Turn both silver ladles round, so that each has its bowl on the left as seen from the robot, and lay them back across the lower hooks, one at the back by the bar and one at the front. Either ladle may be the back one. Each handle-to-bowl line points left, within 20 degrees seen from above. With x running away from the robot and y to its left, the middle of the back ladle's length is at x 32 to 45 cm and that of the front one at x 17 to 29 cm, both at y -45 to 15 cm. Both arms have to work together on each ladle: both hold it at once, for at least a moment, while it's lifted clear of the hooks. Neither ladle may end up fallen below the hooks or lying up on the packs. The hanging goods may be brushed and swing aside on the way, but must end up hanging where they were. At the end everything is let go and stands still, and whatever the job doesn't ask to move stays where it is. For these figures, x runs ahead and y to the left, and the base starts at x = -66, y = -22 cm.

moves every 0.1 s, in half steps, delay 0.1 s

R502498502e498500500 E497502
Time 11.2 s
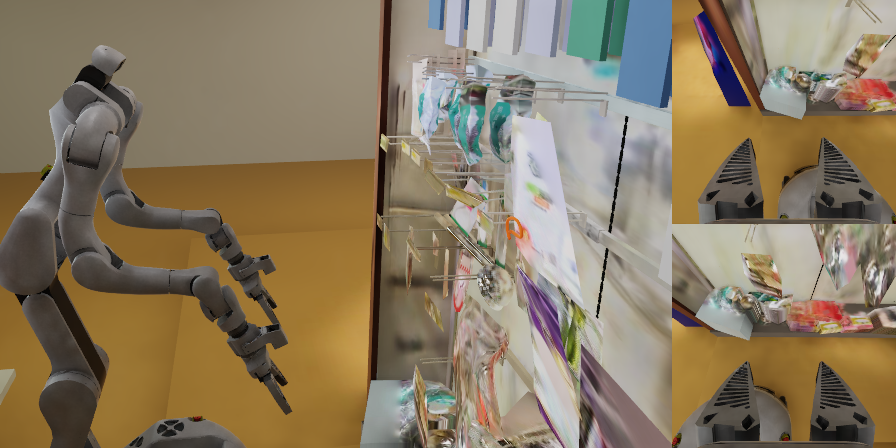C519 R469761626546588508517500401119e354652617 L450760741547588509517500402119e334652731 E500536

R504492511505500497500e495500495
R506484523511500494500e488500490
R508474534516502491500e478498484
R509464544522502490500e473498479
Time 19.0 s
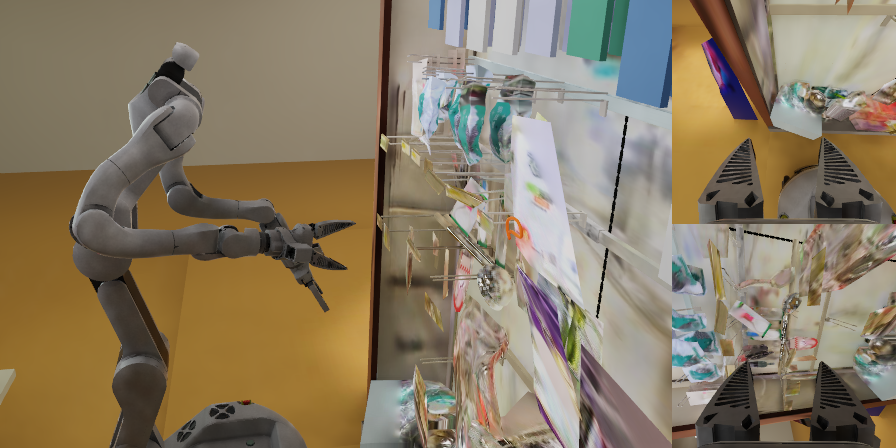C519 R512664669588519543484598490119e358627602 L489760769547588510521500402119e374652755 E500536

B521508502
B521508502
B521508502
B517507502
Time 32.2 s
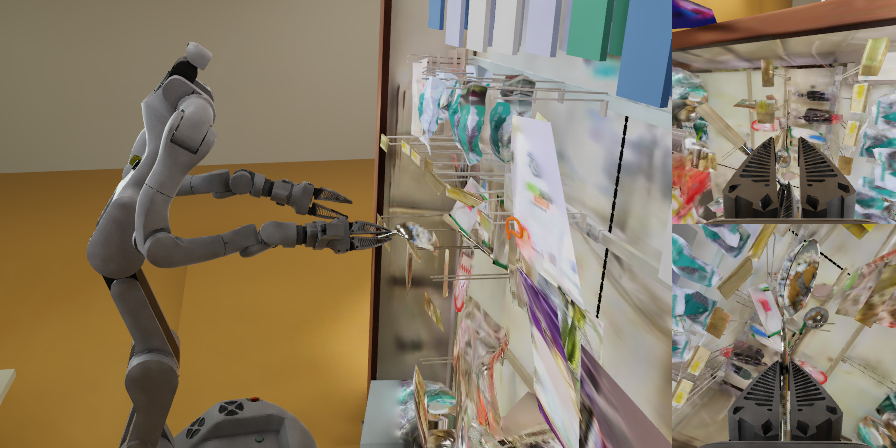C519 R539666691597508524510575434015e383646630 L509662742596526501526404506042e345636763 E500536

R482522517392476470490 L464516574509514496500e456436570
R486518515398480470490 L471516551506512499500
R493510515404482469490 L479516532506510501500
R499504514409484468490 L489510512
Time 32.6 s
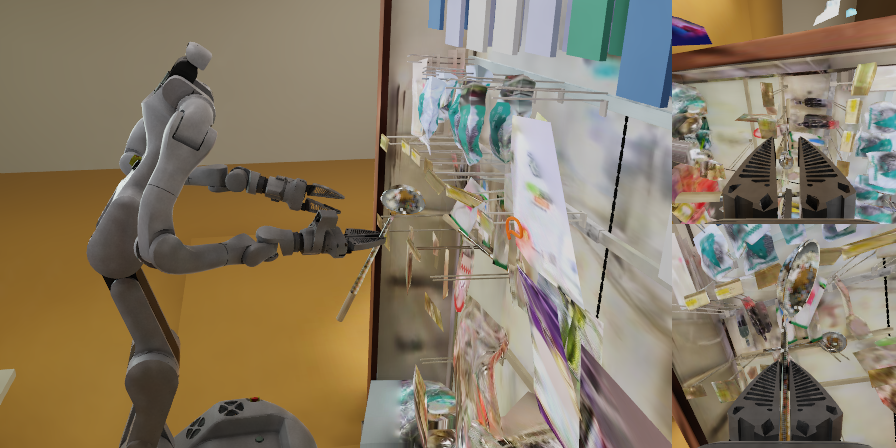C519 R535669696594508534533508406015e390645615 L504663755597524496524403499042e339627774 E500536

R506498511409486468490 L496508501
R514494511403486467490 L498502498
R521488509399486464490
R528486510399486464490
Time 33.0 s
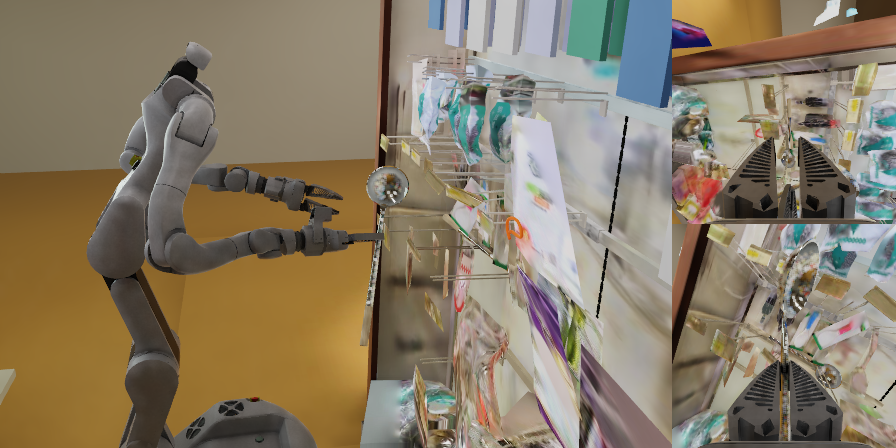C519 R535669700592510538538448423015e399644606 L503664755597525495524403498042e338625776 E500536

R532482511401484464490
R543476509415486469490
R549472511424488471490
R550472517445492480490
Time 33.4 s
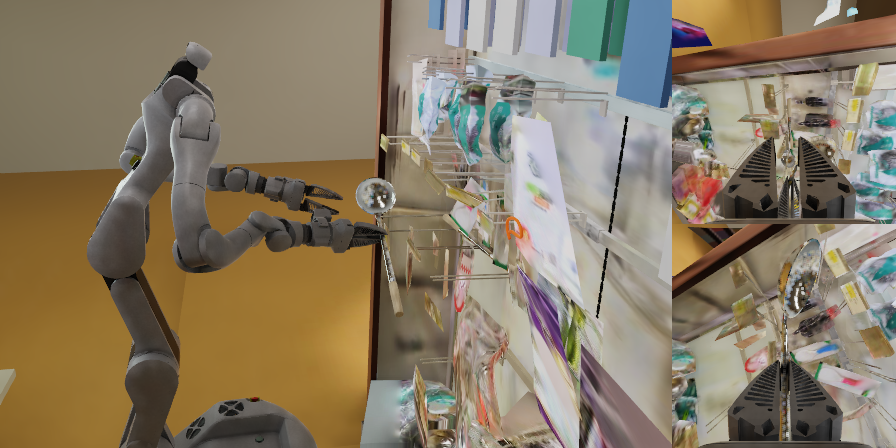C519 R538670706589520542528405485015e418642600 L503664755597525495524403498042e338625777 E500536

R553468520464496488490
R560476535482500500490
R565482551494506507490
R576484574500512510490
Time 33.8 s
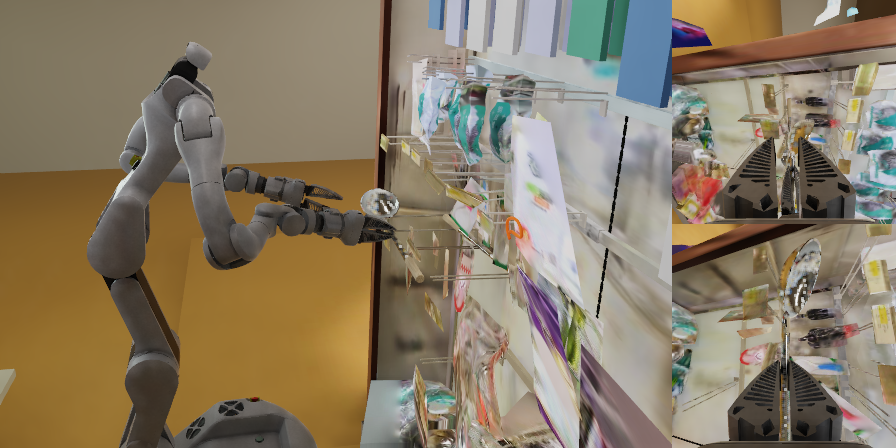C519 R547670713588528540529404502015e434644608 L503664755597525495524403498042e338625777 E500536

R583490590501514513490
R590486595503514515490
R588488593503516515490e560502656
R574494575501512515490e540494636
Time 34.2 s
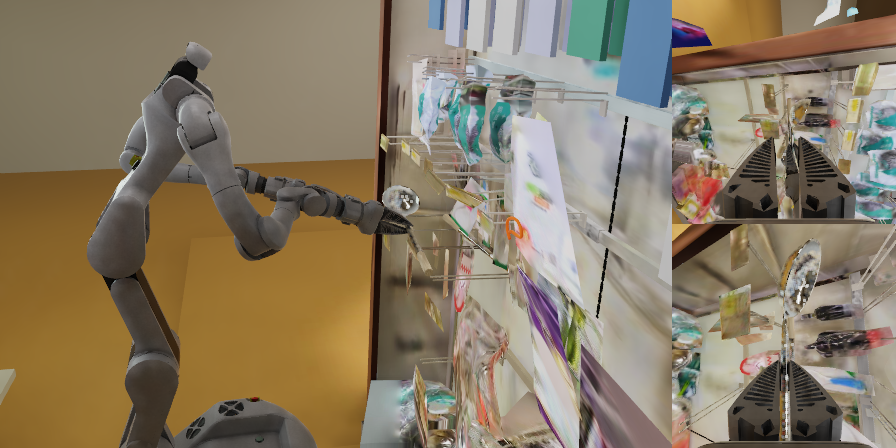C519 R562673729587540531542409500015e447647631 L503664755597525495524403498042e338625777 E500536

R561500560501510515490
R545508536497504512490
R537514520497502512490
R527522506498502510490
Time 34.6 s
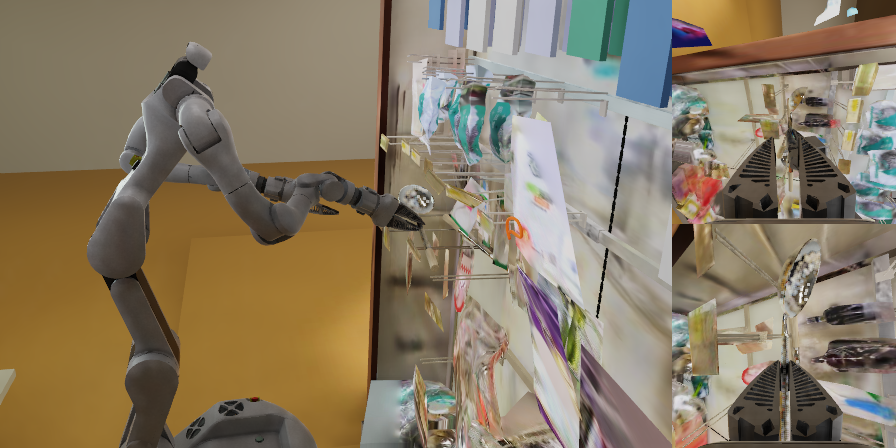C519 R569676738583548527550413500015e452645647 L503664755597525495524403498042e338625777 E500536

R522524505498502508490e500494529
R512524503499502506490e491500523
R504524501
R503520497500500502490
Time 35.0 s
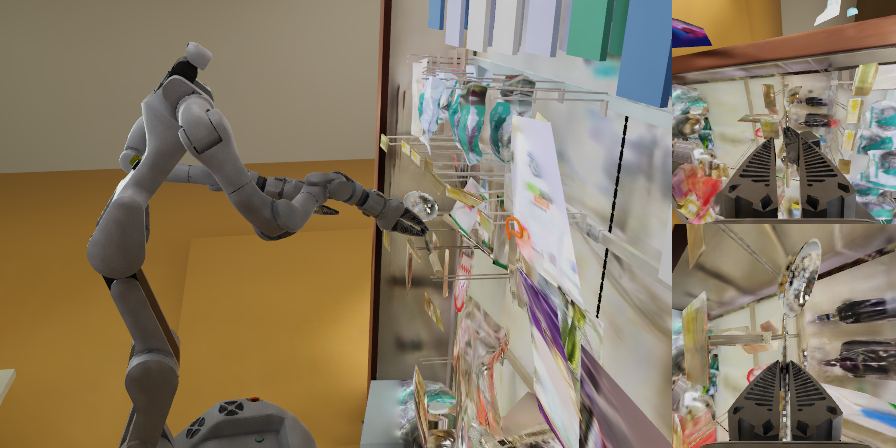C519 R571682739580553526555416501015e453644652 L503664755597525495524403498042e338625777 E500536

R505512495
R505504495
R505502495
R505502495
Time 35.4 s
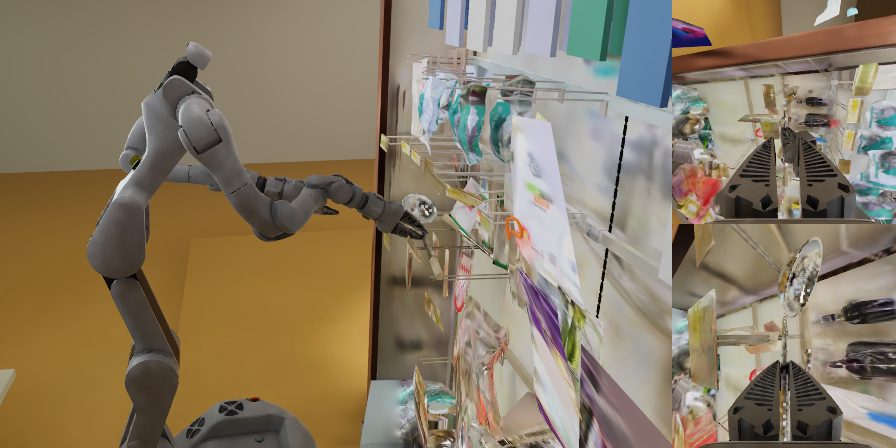C519 R571683739580553526555416502015e452644652 L503664755597525495524403498042e338625777 E500536

R505502495
R505502495
R505502495
R503502497
hold
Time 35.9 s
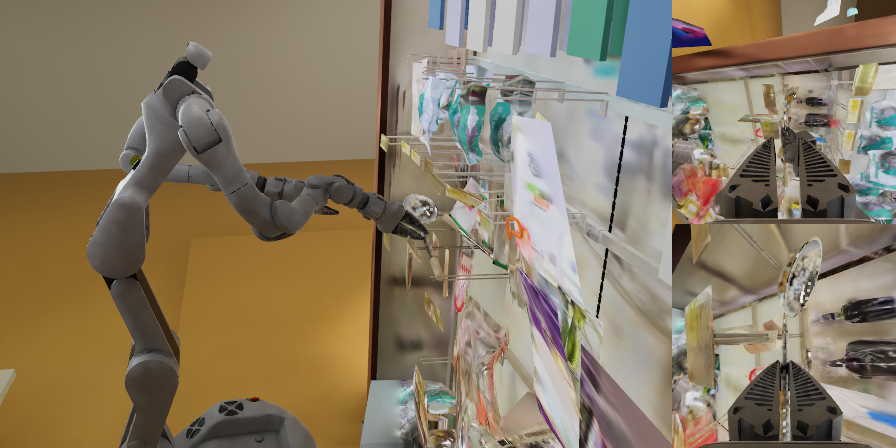C519 R572683739581553526555416501015e452644652 L503664755597525495524403498042e338625777 E500536

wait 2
R500502500500500502521
R498502500500500502521
R498502500500500502518
R502494500
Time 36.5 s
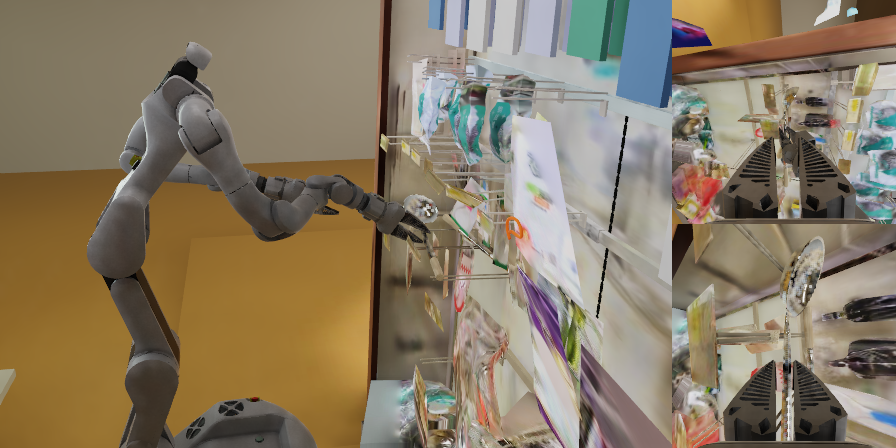C519 R572684738580554526556417501033e452644652 L503664755597525495524403498042e338625777 E500536

R502494500
R502496500
hold
R491490496500500498500 L500500500
R479482493 L500500498
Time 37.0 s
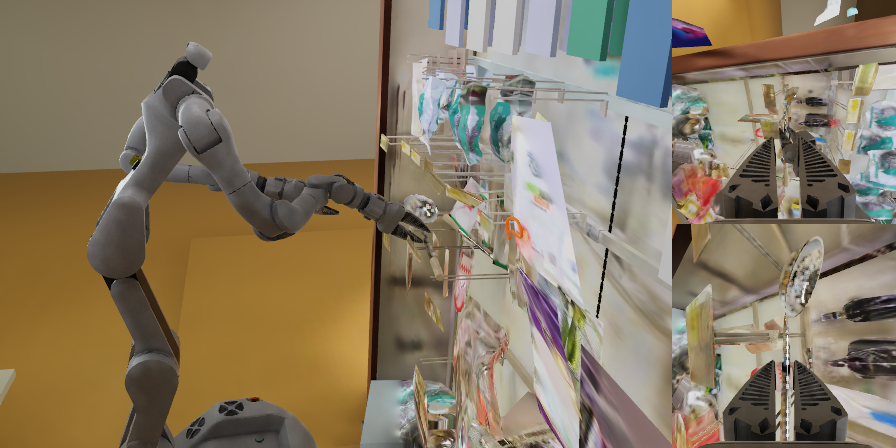C519 R572683738580554526556417501033e452644652 L503664755597525495524403498042e338625777 E500536

R461476490501500496500 L498502498
R452472486501500494500
R446464476504496489500e453524451
R446458468508492483500e440528436 L498504500498498500500
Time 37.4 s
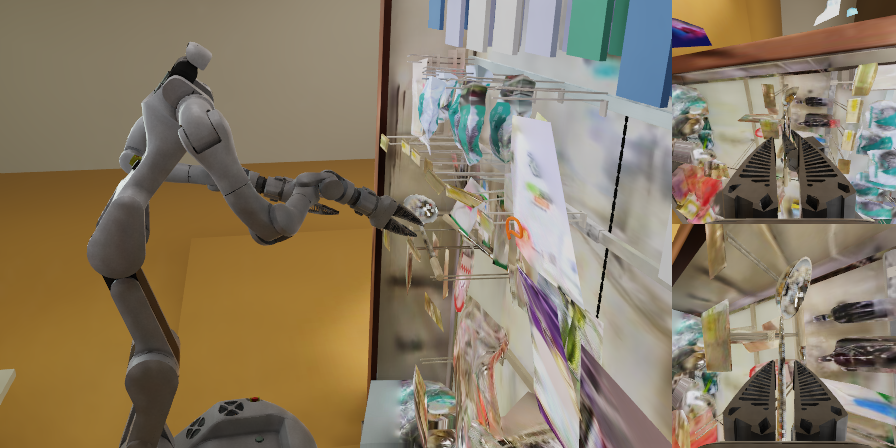C519 R564674736583548528550414499033e448647644 L503664755597524495524403498042e338625776 E500536

R440466456508490483500 L498504498
R442466448509490479500 L498504500
R445476433519498486523
R440496426529502496523
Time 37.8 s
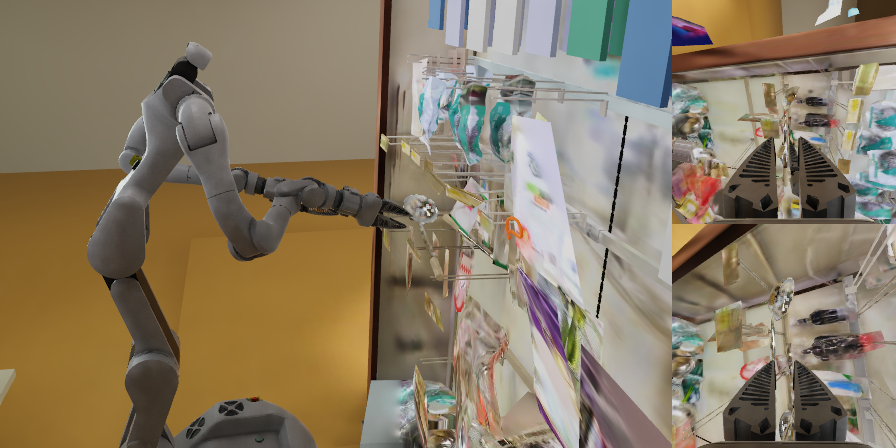C519 R554666726587534536539408492043e433650629 L503665755597524495524403499042e338625776 E500536

R436506417548508506513
R435510412561512513500e342490437
R432514416569514521500 L515500497498498502500
R430518426572512526500 L530500492
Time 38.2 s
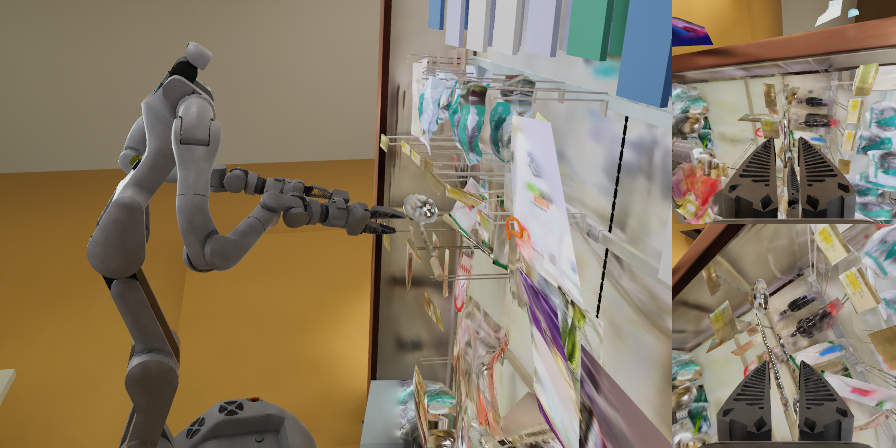C519 R547664710589525539541418459055e412650618 L503665754597525495525403499042e339626775 E500536

R436514435577514531500 L566494490495496503500
R443512441580516536500 L591490485495494505500
R451506444588520539500 L620478483493492503500
R457504444595522543500 L639476481493492505500
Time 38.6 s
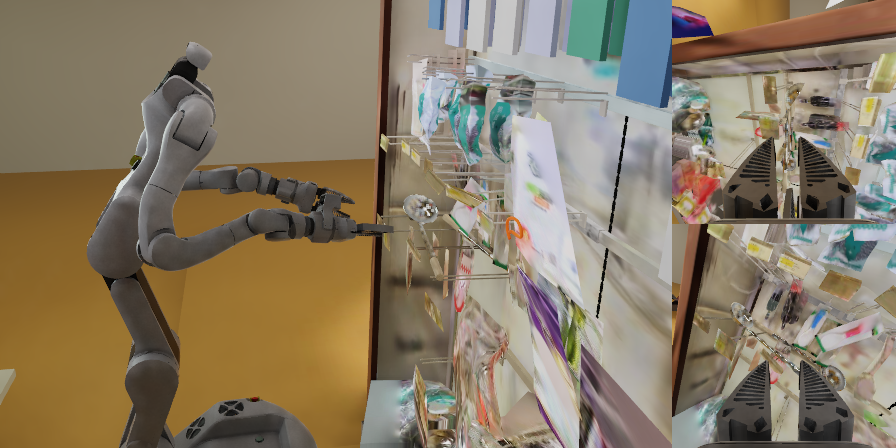C519 R536665695588521543548472417055e386644620 L518666750595530497530405504042e355639771 E500536

R460502448597522546500 L652472480493492505500
R464502449597524546500 L660468481491492504500e673564446
R469502454589522542500e446472560 L655470483490494506500e673542446
R474502458583520541500e461476549 L651470475492496507500
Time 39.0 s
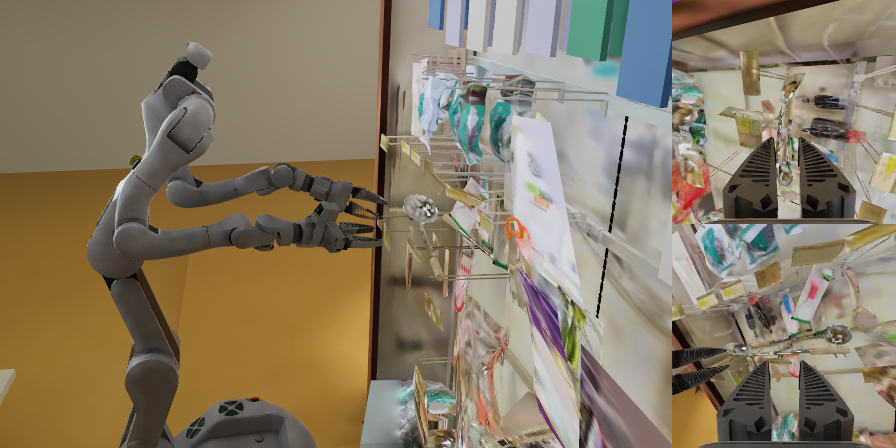C519 R529665686588519544532545417055e371639632 L546665746593536500536407511042e384651764 E500536

R475502464574518537500 L633472480494498507500
R476504470570518536500 L617476489496496507500
R478504471568516535500 L599488495498498508500
R478506469568516535500 L589498495500500510500
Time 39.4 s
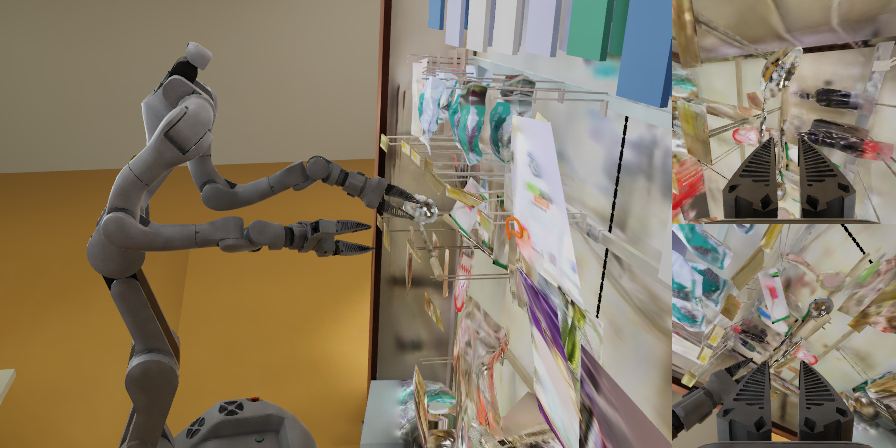C519 R525664680588518544507586450055e366635641 L569664743591542501542410514042e411651759 E500536

R481506473559514531500e487488512 L582512499499500514500
R482510478553512530500e487490495 L579518503499500514500
R486512481536510522500 L571522501499500514500
R491512486523506515500 L565524502499500514500
